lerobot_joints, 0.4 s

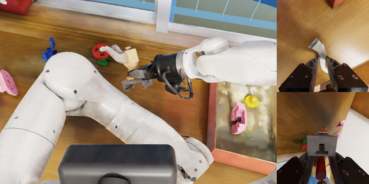R joints 26 -50 -55 -101 -57 -5 -26, 443 -1 200, 19 83 -52, -70 49 53, 30. L joints 6 -101 27 -106 -159 15 70, 150 -115 28, 3 1 -100, -73 -68 -3, 17. Camera 0 -25 854, 49 2 -87, 2 -100 -1
{"right_j1.pos": 26.1, "right_j2.pos": -50.1, "right_j3.pos": -54.8, "right_j4.pos": -101.0, "right_j5.pos": -56.5, "right_j6.pos": -4.9, "right_j7.pos": -26.3, "right_grip.pos": 36, "left_j1.pos": 6.3, "left_j2.pos": -100.5, "left_j3.pos": 26.7, "left_j4.pos": -105.6, "left_j5.pos": -158.7, "left_j6.pos": 15.3, "left_j7.pos": 69.6, "left_grip.pos": 20}

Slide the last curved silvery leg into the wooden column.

{"right_j1.pos": 26.1, "right_j2.pos": -50.1, "right_j3.pos": -54.8, "right_j4.pos": -101.0, "right_j5.pos": -56.5, "right_j6.pos": -4.9, "right_j7.pos": -26.3, "right_grip.pos": 0, "left_j1.pos": 2.5, "left_j2.pos": -97.1, "left_j3.pos": 24.2, "left_j4.pos": -110.3, "left_j5.pos": -157.2, "left_j6.pos": 21.4, "left_j7.pos": 67.5, "left_grip.pos": 0}
